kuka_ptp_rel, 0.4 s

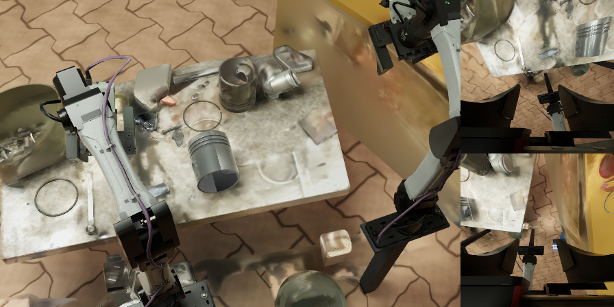R joints -10 86 110 -88 -4 -10, 271 -353 315, 45 -1 -90, 2 -100 1, 87. L joints 9 86 99 -82 11 23, 285 338 272, 39 -13 -91, -29 -96 1, 87. Camera -417 322 1273, 51 -20 -84, -35 -94 1

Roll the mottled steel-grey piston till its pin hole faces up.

L: PTP_REL {A1 -2.87, A2 1.52, A3 -4.71, A4 3.02, A5 5.24, A6 11.89}
